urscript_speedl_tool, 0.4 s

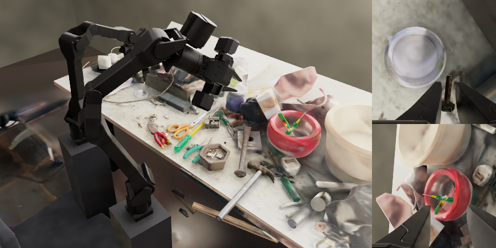R 128 470 810, 79 56 23, -40 77 -50, 24. L -190 778 1376, 17 95 26, 96 -22 17, 8. Camera 872, 0 59 80, 100 0 0

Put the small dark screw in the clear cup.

speedl(in_tool([0.000, 0.000, 0.000, 0.00, 0.00, 0.00]), a=5) # right
rq_move(181) # right
speedl(in_tool([0.032, -0.025, -0.008, -0.03, 0.03, -0.03]), a=5) # left
rq_move(255) # left
